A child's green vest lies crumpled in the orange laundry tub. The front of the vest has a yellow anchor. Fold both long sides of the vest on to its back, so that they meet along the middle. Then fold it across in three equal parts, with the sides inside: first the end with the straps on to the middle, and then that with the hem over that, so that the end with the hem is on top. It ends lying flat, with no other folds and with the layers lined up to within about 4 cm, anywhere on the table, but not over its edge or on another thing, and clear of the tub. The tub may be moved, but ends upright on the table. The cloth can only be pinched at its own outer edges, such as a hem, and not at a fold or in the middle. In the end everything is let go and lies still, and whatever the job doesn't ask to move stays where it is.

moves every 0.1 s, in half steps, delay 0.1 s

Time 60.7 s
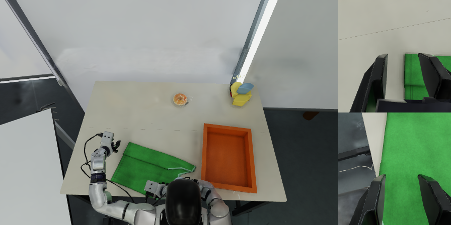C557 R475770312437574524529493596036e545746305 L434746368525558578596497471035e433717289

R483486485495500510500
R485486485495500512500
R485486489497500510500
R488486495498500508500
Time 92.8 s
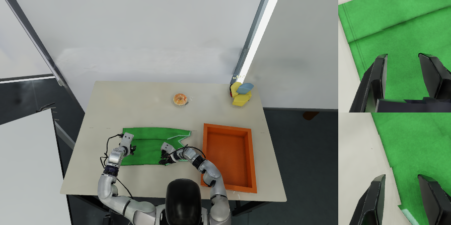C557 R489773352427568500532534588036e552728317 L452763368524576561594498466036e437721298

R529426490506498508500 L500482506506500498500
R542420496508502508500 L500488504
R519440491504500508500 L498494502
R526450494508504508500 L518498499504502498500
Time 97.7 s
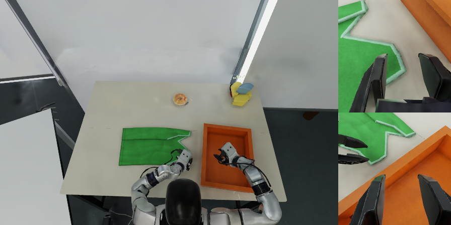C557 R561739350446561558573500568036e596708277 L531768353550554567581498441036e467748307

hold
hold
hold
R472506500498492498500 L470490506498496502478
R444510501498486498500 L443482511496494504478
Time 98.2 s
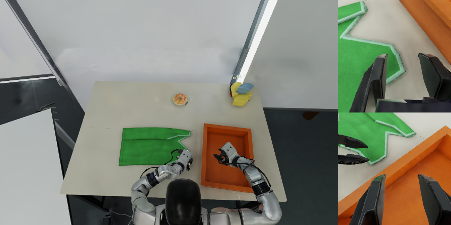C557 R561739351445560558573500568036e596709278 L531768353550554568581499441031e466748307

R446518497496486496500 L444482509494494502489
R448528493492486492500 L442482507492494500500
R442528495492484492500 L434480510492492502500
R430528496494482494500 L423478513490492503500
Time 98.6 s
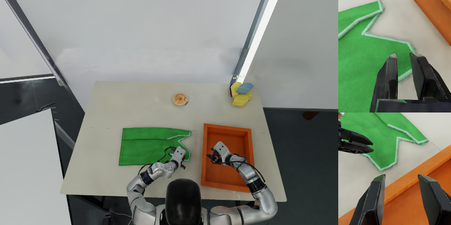C557 R550740351441561553566500575036e595713283 L521765356546556568583499445015e461745307

R458528494494490494500 L450486507492496500500
R456528495496488494500 L448484507492494500500
R446528497496484494500 L438482510492494502500
R430530498498480494500 L421478515492490504500
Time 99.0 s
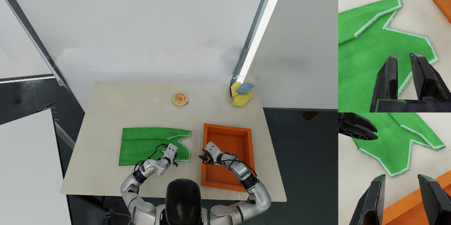C557 R540743351437563546559501580036e593717290 L510762357542560568586499448015e454742306

R456524499498488494500 L449484511494494500500
R458528498498488494500 L448488509492492500500
R448528499498484494500 L435488514490490501500
R432532500498480494500 L415486517488488503500
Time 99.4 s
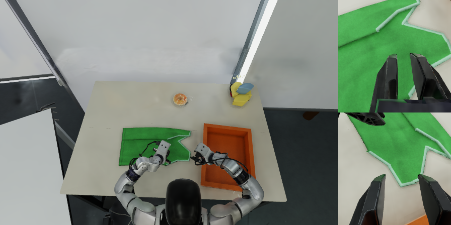C557 R530747350434564539551501586036e589721297 L499759359538563568588499452015e449737305

R458524500500488494500 L443490511492492500500e486488493
R458528500500486494500 L443494511492492500500e488490493
R446528501500484494500 L431496514490490503500
R430532502500478496500 L405498518488486507500
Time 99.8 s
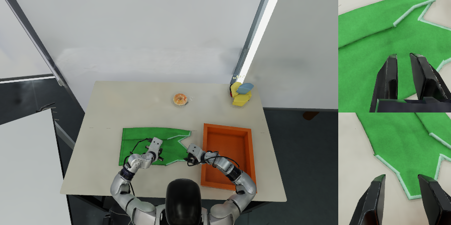C557 R521752351432566532544501590036e584724303 L489757361535567566589497455015e446734304

R454522501500486496500 L437498512492490502500
R456524501502486496500 L437500512492488502500
R444524499502482496500 L427502514490488503500
R428530498502478496500 L407504518488484505500
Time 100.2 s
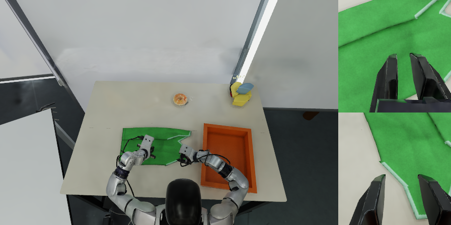C557 R511757351431567525535501594036e577726308 L478758363530571563592497460015e442730302

R454522501502486496500 L435502514492488502500
R454522501502484496500 L434508510490488503500
R446522499502482496500 L428508510490488505500e488466495
R438522500504480496500 L419508513490486505500e490462497
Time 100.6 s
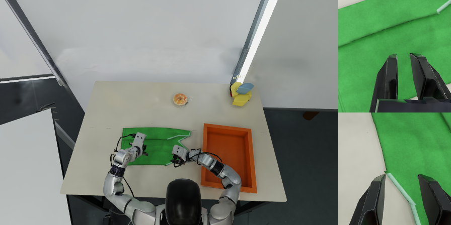C557 R502762351429568519527502596036e570728312 L467759366525575561594497465015e441726302

R454520501504484496500 L433508512492488502500
R464516502504488496500 L444510509492488502500
R466512500502488498500 L448506507492488504500
R468508498502488498500 L452502505494490502500
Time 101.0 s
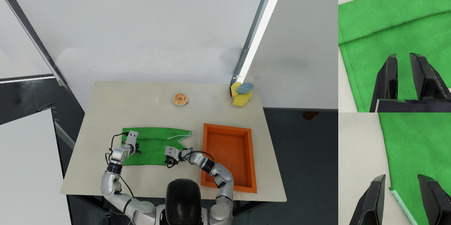C557 R494766351429569513519502598036e563729314 L458760368521579558595497470015e440721302

R474506498504490498500 L456502503496492502500
R478502497504492498500 L460500502498492502500
R478502497504492498500 L466498504498492502500
R476500495502490498500 L468496504498492502500
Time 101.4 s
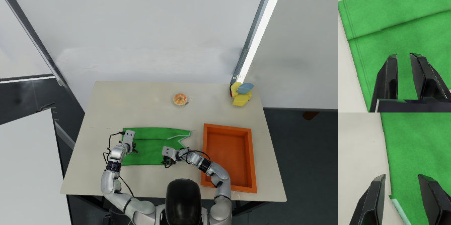C557 R491767351429569511516502599036e559729315 L453761368518581556596497472015e440720303

R478500495502490498500 L466498504498492502500
R480500495504492498500 L468498502498492500500
R484498495504492498500 L474498502500492500500
R486496495504494498500 L480496501
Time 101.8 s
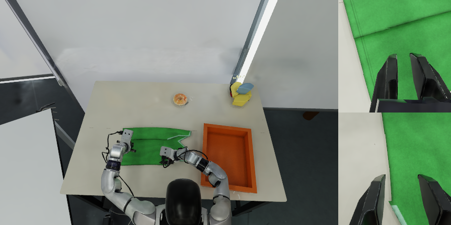C557 R489768351429570509514502599036e557729316 L451762369517582555597498474015e440719303

R490496495504494500500 L484494501
R490496495504494500500 L484496499
R490494495504494500500 L486496499
R490496495 L486494499
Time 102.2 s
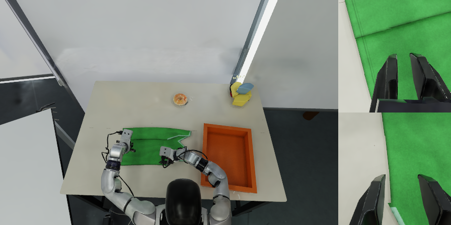C557 R488768351428569509513501599036e556729316 L450762369517581556597498475015e440719303

R492496494 L488496499
R496498496 L492498498
hold
hold
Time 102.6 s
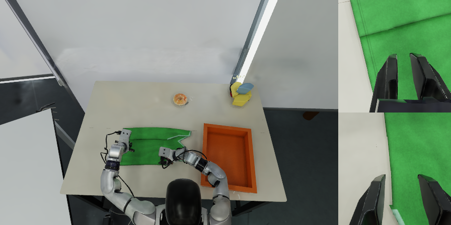C557 R487768351429569508511500599036e556729316 L448761369516581556597498476015e440719303

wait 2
R494520494500496500500
R490536493500492500500
R492544492500492500500
R498534496
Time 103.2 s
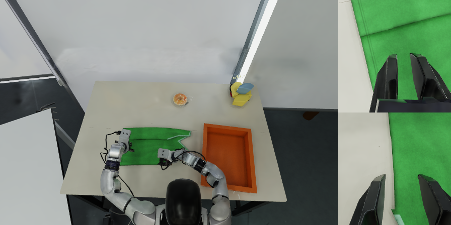C557 R485771349428569506508500600036e554730316 L448761369515581556597498477015e440719303

R500528496498496500500
R498526496
R498528496
R500524496500498500500
